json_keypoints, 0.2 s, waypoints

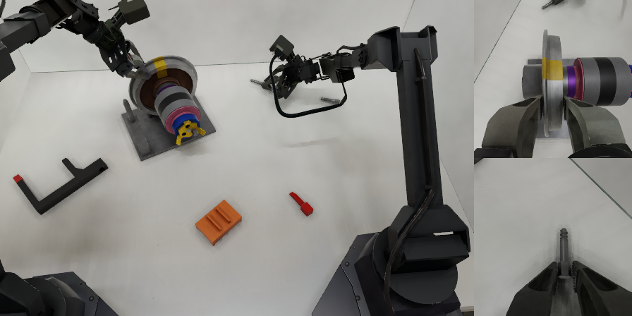R 602 -193 13, 46 63 -63, 80 -60 0, 12. L 514 124 182, 13 -47 -87, -95 -30 1, 23. Camera -119 -3 715, 56 -8 -83, -15 -99 -1
{"right": {"points": [546.8, -267.9, 88.5, 589.4, -182.9, 13.5, 615.4, -202.3, 13.3]}, "left": {"points": [497.8, 181.0, 286.2, 493.4, 117.7, 182.0, 534.6, 130.7, 181.4]}}

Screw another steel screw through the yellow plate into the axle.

{"right": {"points": [546.8, -268.5, 91.2, 594.5, -187.2, 16.2, 610.5, -199.1, 16.1]}, "left": {"points": [499.0, 181.1, 285.0, 505.6, 122.1, 180.3, 525.2, 128.1, 180.1]}}
